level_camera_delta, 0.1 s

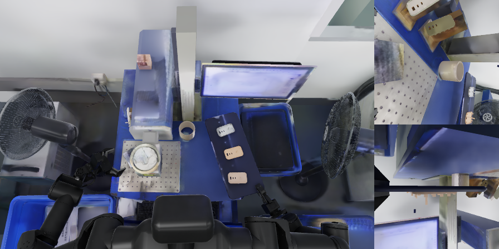R 328 1280 158, -48 1 88, 0 -100 1, 7. L -329 1241 294, 72 50 49, 56 0 -83, 106. Camera 1340, -1 94 35, 100 1 0

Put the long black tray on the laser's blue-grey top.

R521468508501487499493 L500500500500500500499
